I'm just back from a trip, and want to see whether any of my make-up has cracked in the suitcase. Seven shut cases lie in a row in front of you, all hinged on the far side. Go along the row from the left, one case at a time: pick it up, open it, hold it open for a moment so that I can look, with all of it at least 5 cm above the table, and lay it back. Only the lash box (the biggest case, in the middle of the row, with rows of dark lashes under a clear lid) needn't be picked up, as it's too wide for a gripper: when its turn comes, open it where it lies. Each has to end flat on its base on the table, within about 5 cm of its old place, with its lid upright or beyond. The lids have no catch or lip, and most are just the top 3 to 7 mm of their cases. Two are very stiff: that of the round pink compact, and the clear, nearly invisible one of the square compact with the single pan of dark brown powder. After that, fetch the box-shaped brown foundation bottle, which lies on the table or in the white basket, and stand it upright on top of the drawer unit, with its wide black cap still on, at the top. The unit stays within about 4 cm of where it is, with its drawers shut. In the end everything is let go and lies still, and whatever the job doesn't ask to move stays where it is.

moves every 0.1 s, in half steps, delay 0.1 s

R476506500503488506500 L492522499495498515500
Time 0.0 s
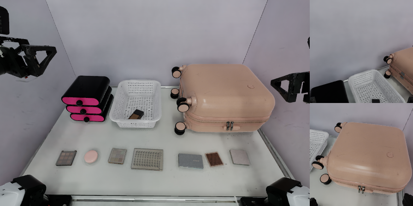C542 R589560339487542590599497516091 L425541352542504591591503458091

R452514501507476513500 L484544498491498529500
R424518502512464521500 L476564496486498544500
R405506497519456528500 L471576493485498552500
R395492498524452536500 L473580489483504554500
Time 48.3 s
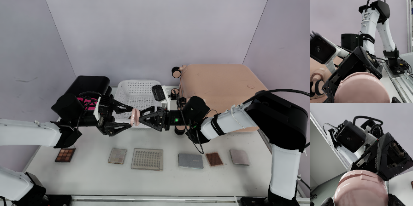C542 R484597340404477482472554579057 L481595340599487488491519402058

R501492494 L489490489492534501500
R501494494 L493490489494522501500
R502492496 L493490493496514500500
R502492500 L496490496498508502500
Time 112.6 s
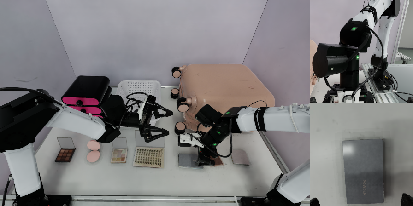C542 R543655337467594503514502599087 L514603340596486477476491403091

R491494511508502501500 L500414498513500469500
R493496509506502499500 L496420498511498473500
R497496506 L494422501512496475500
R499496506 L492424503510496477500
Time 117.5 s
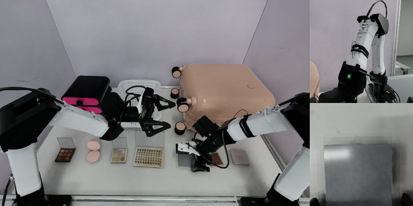C542 R541670338463593505512499599087 L514592339593475474473500404091

R511510493499500492500
R512510495499500492500
R512510495499500492500
R512508495497500492464
R511506493497500492464
R512506495499502492477
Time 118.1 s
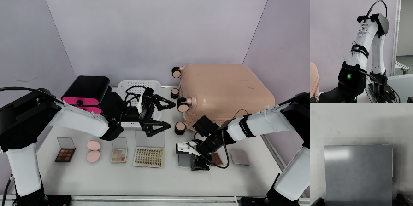C542 R541670338463593505511499599068 L514592339593475474473500404091

R514506495499502492490
R514504495499502492490
R514502495499502492490
R512488495499502492490
R512472495499502494490
R510438497500506500490
R506406499503510506490
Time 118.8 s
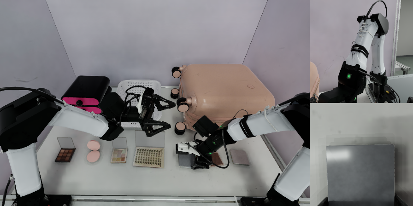C542 R541670338463593505511499599062 L514592339593475474473500404091

R493370509508516523490
R480346522514524537490
R472344525513528549490
R468352523510530555490
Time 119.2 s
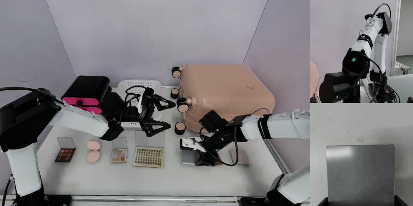C542 R543656337458590510515496599062 L514592339593475474473500404091

R468364517508526560490
R469372511508524561490
R469378509508520563490
R467376509511518565490
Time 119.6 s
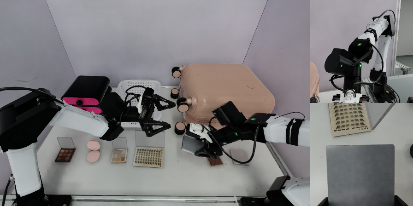C542 R541641339441578521528495596062 L514592339593475474473500404091

R467370511513514569490
R467368509515512571490
R471364507517508573490
R470360503519506572490
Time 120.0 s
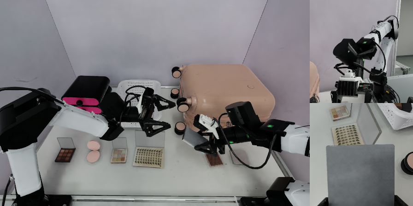C542 R540631339428563528536499593062 L514592339593475474473500404091

R474356499521500572490
R475354494523498572490
R477348490525494570490
R477342486527492570490
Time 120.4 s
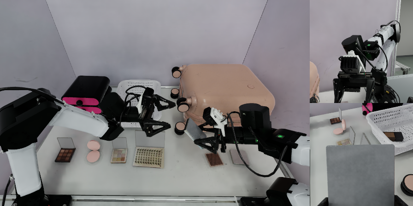C542 R537619338414537535538503592062 L514592339593475474473500404091

R475340486527488566490
R474340484526488562490
R464356483525486554490
R456376484523486550490
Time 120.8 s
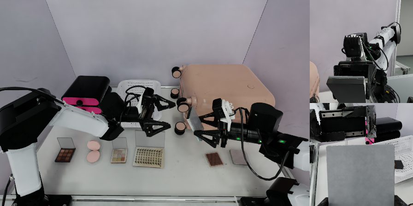C542 R534607338408515535536504593062 L514592339593475474473500404091

R447408489518488540490
R443428498516492535490
R452444501515498529490
R460446506515502527490
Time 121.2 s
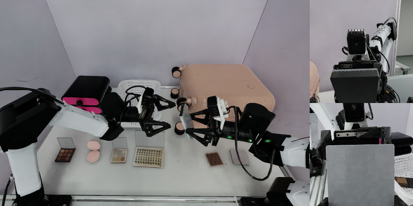C542 R525602336404502527527505596062 L514592339593475474473500404091

R481440508515506525490
R485442508512506523490
R486446505510506521490
R484450504510504519490
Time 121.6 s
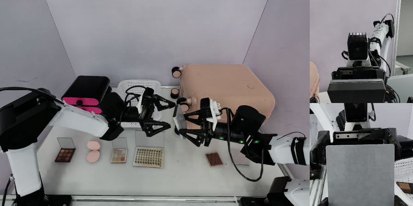C542 R520603337404499527527503596062 L514592339593475474473500404091

R486456503508504517490
R488454503508504519490
R490452503508504519490
R488454501508504519490
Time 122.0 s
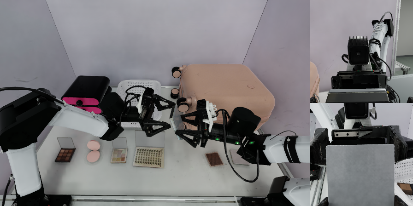C542 R518604338404498527527503596062 L514592339593475474473500404091

R490454503508504517490
R490452501508504517490
R492452503508504517490
R496450502508502517490
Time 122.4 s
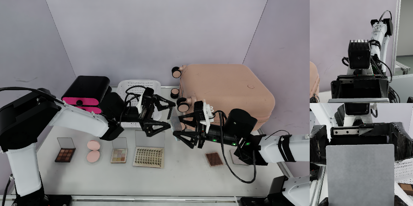C542 R516606338404498528528503596062 L514592339593475474473500404091

R498448502508502517490
R500446500508502517490
R500444500508502517490
R500446500508502517490
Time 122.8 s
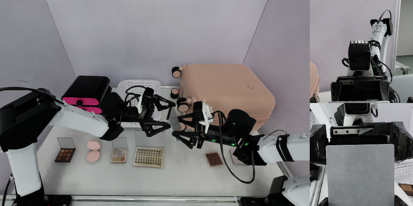C542 R516606338404498528528503596062 L514592339593475474473500404091

R500448500506502518490
R500450500506502516490
R500458500505502512490
R500468500505502508490
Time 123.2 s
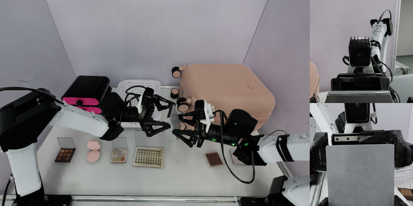C542 R516603338404494528528503596062 L514592339593475474473500404091

R500472502505502506490
R498478502
R498488502
hold
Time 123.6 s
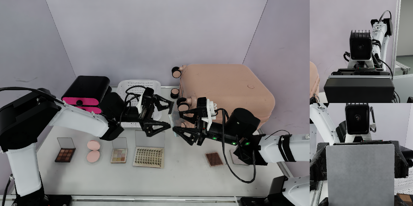C542 R516600338405490529529502596062 L514592339593475474473500404091

R500504500
R500504500
R500504500
R500504500
R500506500
R498506500
R498506500
R498506500
R500506500
R498504500 L500500500500500500460
L500500500500500500460
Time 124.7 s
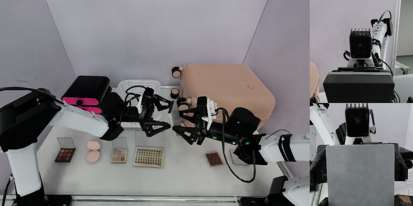C542 R516599338405489529529501596062 L514592339593475474473500404091

L500500500500500500471
L500500498502500500488
L500500498502500500488
L500500498502500500488
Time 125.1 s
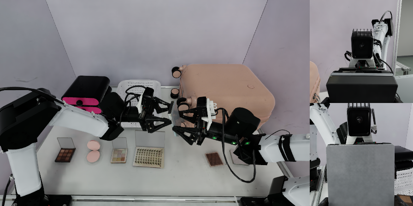C542 R516599338405490529529501596062 L514592339593474475474500404061

R500502502498500500508
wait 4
R502502500498494500500
R506502499496490500500
R510500497494480501500
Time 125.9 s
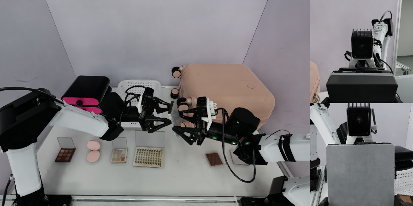C542 R516599338405490528528501596062 L514592339593474475474500403061

R511498493492472501500
R515498488490464503500
R518498482488458503500 L497500494
R520498482488458503500 L497500494
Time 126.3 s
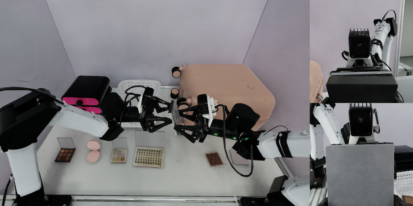C542 R516599339402490519519503598063 L515592340594474477476500403061

R522496482488458503500 L497500494
R521498484490464503500 L499498492
R519498486492470503500 L499498494
R515496488498494502515 L499498494
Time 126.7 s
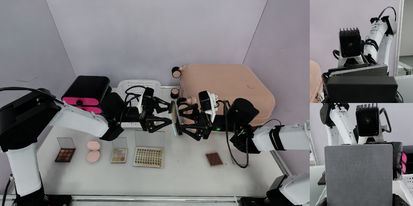C542 R518599338401490505504508600064 L514592340594474476476500403061

R511496493502514500515 L500498496
R504498498506530499516
R498508502508542497505 L501494510496494498490
R496526504505550493500 L501492514496492496490
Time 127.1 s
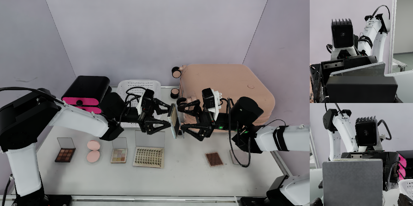C542 R519594337401486506505505600081 L514593337593476471470502405061

R501540512503554490500 L504492516496492496490
R516540519505558489500 L503492514496492496490
R526534523507560489500 L503496514496492498490
R533530525507562489500 L503498510496494498490
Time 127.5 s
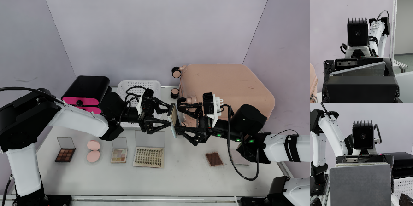C542 R518594336405485526526502597083 L514592338593475472471501404061

R535528525507560487500 L503500508
R535528527507560487491 L500500504
R535532529507560485491
R535534531505550485487
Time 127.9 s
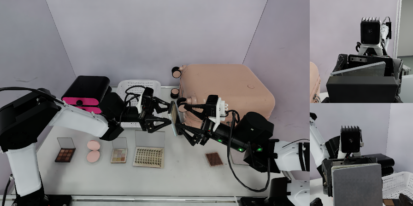C542 R520592337412483545546498589080 L514592339593474475474500403061

R537534530503540486493
R545528532501524488489
R547524525499512488493 L502504496
R538526518499504488500 L500504496
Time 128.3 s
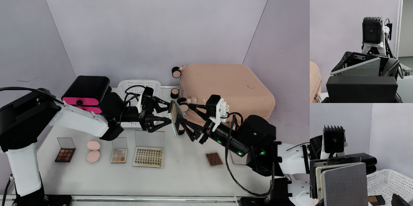C542 R523591340421484560561495579066 L514591340593474476475500403061

R529532511495488488488 L500504496
R516538498493470489488 L500504496
R510540495489454489479 L502504496
R507536489485444493486 L502504498
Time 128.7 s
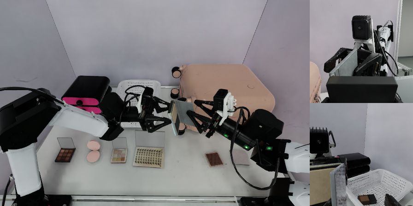C542 R530590345422484560562493578048 L514591340593474475474500403061

R496532480483436496477 L502504498
R487526471482430498485
R480514464484428502481
R480500458488430505489
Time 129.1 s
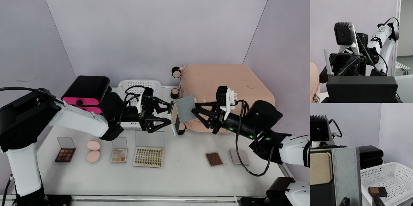C542 R532595348411491544545500590021 L514592339593474474474500404061

R484492457495446507493
R490492463498462504500
R492492465500464504487
R498494478498462504488 L502502504
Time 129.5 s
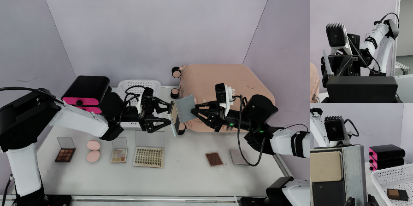C542 R531595346404490525525505597010 L514592339593474474473500404061

R499498490496472502494
R501502494496482500500 L503504492
R501500490498490500500 L503504490
R503500492498494500500 L503504490
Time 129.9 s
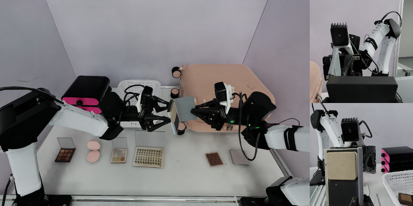C542 R530594345401489514513506599004 L514591341593474476475499403061

R501502494 L503504494
R502502496 L503504494
L502504496
L502504498
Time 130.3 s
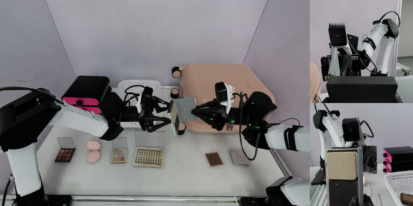C542 R530594344401489511511507599004 L514591340593473475474500403061

hold
L502504502
L502504502
L502504502
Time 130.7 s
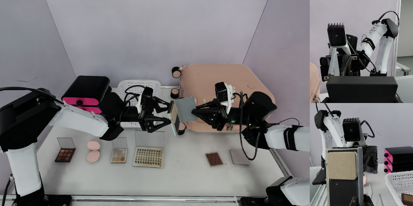C542 R530594344401489511510507599004 L514591339593474475474501404061

L502504502
L502504502
L502504502
hold
L502504502500500502531
L502504502500500502531
L500502502500500502525
L497496510
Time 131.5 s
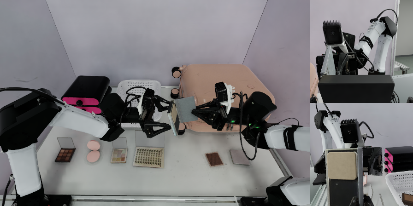C542 R530594344401489511510507599004 L515592338593475473472500404090

L493492515
L493490513
L485492512
L475496513
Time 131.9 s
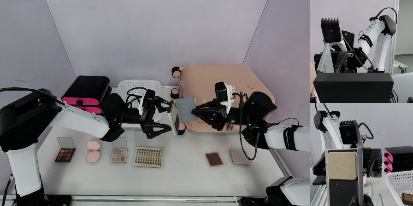C542 R530594344401489511510508599004 L515593338593476473472500404091

R518502494500506496497 L469498513
R535502490495510490497 L467500507
R543520488488518479497 L472500497
R543542488483524470497 L479500492
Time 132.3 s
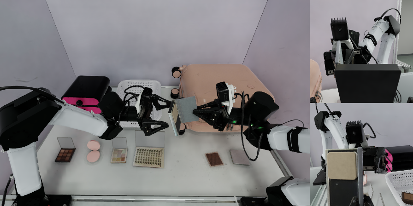C542 R532593343401490513512508599004 L513593341594476474474501404091

R527578493474524458497 L483494490
R516606500467522449497 L485494489
R509616505466516441497 L485494491
R502604502470508439497 L485494491
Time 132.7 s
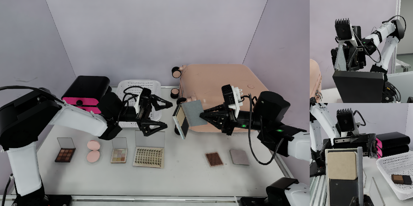C542 R537599342403506525526512596004 L512594341593476474473501404091

R502586496478500440497 L487492493
R501582492480496442497 L489488495
R503584488482490441497 L492484497
R504578483482486441497 L494486497
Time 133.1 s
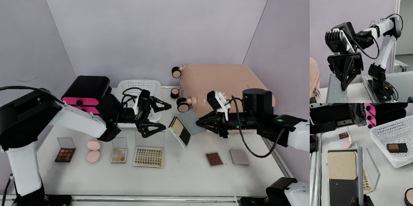C542 R537611344410535526533515593004 L511594340593476474473499404091

R504570483484480443497 L498492498
R506562481486478445497
R506560481487474447497 L502506502
R508556479487472449497 L502506502
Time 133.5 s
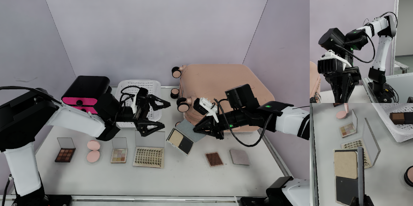C542 R536621344423561517532514594004 L510592339593474473473501404091

R510552479485468451497 L502506502
R510550479483466453497 L502506502
R512548479483464455497 L502506502
R514546477482462456497 L502506502
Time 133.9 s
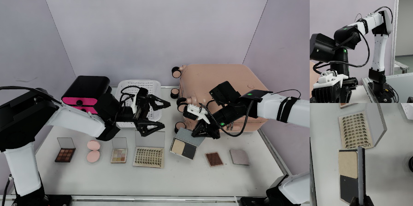C542 R537629344437577506526513596004 L510592339593474473473501404091

R516542476480460458497 L502506502
R516540476478460458497 L502506502
R518552478481468470497 L502506502
R520566476484476479497 L502506502
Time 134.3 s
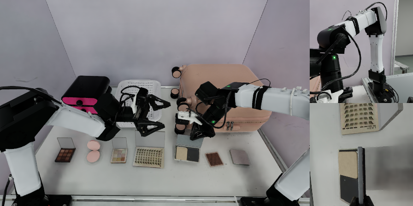C542 R537638346457590491513516598004 L510592339593474473473501404091

R520568476487484489497 L502506502
R516566478489488495497 L502506502
R513558485492492499497 L502506502
R511550491492494501497 L502506502
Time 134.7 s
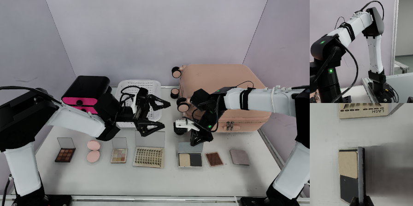C542 R539648345465592485507519598004 L510592339593474473473501404091

R509540493494496503497 L502504502
R509536489492496503497 L502504502
R509532485492496501497 L502504502
R508526483490496501497
